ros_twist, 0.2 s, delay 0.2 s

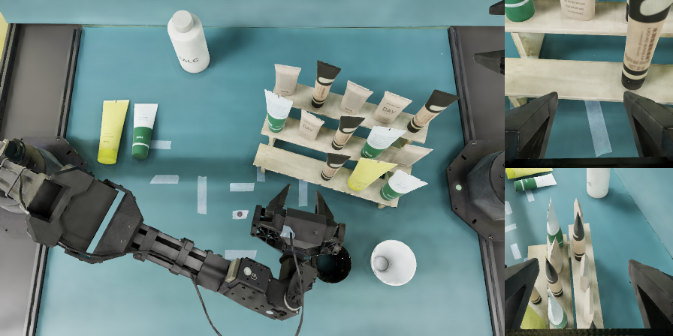R 90 -254 404, 33 80 -50, 92 -39 0, 62. L -29 -71 100, 89 -18 -41, -20 -98 -1, 47. Camera -173 -2 778, 27 3 -96, 2 -100 -3

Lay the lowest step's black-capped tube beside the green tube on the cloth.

right_twist: {linear: {x: 0.000, y: 0.000, z: 0.000}, angular: {x: 0.00, y: 0.00, z: 0.00}}
right_gripper: {position: 0.062}
left_twist: {linear: {x: -0.003, y: -0.052, z: -0.003}, angular: {x: -0.04, y: -0.28, z: -0.04}}
left_gripper: {position: 0.046}
